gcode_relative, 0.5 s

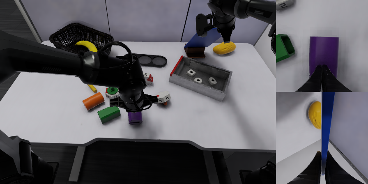R 515 -296 194, 55 -45 -70, 81 7 58, 4. L 213 49 68, 25 5 -97, 13 -99 -1, 0. Camera -93 16 536, 63 4 -77, 5 -100 -1

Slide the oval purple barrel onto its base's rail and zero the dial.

T1 G91 G1 X11.3 Y3.0 Z-7.0 A0.0 B0.0 C0.0 S0.0
